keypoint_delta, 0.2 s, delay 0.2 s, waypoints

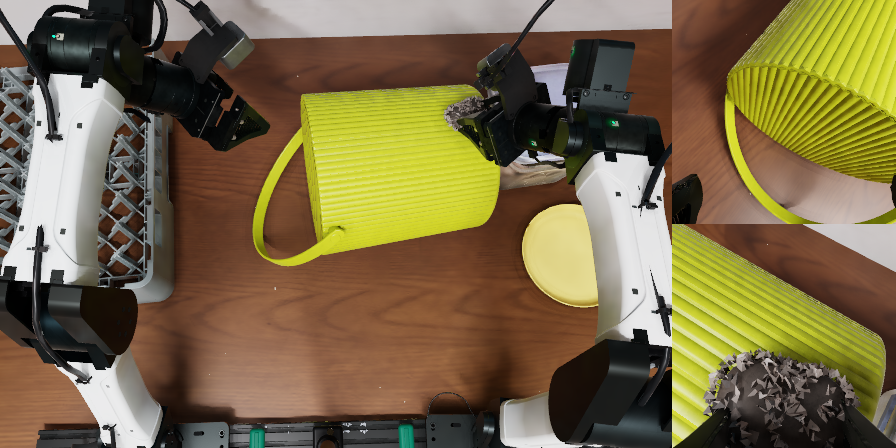R 192 636 371, -50 68 53, 76 6 65, 44. L -125 599 362, 62 75 21, 60 -29 -75, 90. Camera 885, 0 95 32, 100 0 0

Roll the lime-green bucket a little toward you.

R446505493499501493486503487 L500499500503499497497501504
